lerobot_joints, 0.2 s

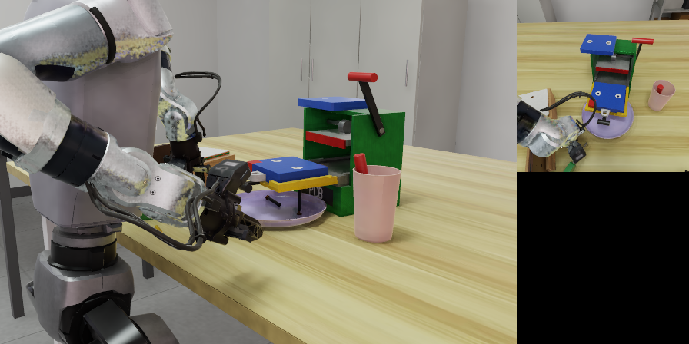R joints 62 -25 0 -34 14 -5 17, 121 -174 66, 84 24 -50, -27 96 0, 21. L joints -90 45 -129 -31 2 48 -38, 228 149 23, 23 19 -96, 63 -78 0, 25. Camera -265 -676 291, 61 76 -22, 78 -62 0
{"right_j1.pos": 62.3, "right_j2.pos": -24.6, "right_j3.pos": 0.1, "right_j4.pos": -33.6, "right_j5.pos": 14.2, "right_j6.pos": -5.4, "right_j7.pos": 17.4, "right_grip.pos": 25, "left_j1.pos": -89.8, "left_j2.pos": 45.4, "left_j3.pos": -129.4, "left_j4.pos": -30.5, "left_j5.pos": 1.6, "left_j6.pos": 48.4, "left_j7.pos": -38.1, "left_grip.pos": 30}

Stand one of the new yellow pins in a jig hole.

{"right_j1.pos": 62.3, "right_j2.pos": -24.6, "right_j3.pos": 0.1, "right_j4.pos": -33.6, "right_j5.pos": 14.2, "right_j6.pos": -5.4, "right_j7.pos": 17.4, "right_grip.pos": 23, "left_j1.pos": -89.7, "left_j2.pos": 45.3, "left_j3.pos": -132.2, "left_j4.pos": -28.2, "left_j5.pos": 4.2, "left_j6.pos": 44.7, "left_j7.pos": -36.6, "left_grip.pos": 31}
